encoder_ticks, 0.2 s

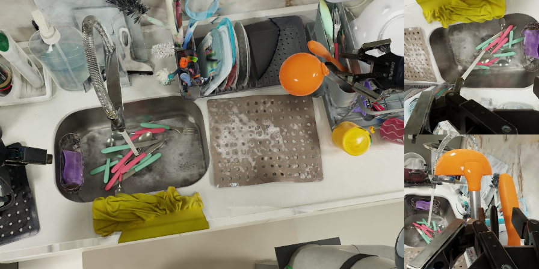R joints -8 -12 -34 -136 67 85 37, 441 -364 405, 40 90 -15, 90 -35 27, 39. L joints 20 -38 3 -144 -21 101 37, 338 350 349, 9 -37 -92, 19 92 -35, 88. Camera 68 14 1203, 31 -5 -95, -15 -99 0
1952,1907,1660,504,2805,3013,2474,39,2276,1614,2087,414,1813,3202,2472,88

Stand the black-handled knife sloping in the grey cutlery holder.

1928,1791,1705,509,2702,3122,2592,80,2276,1614,2087,414,1813,3202,2472,88
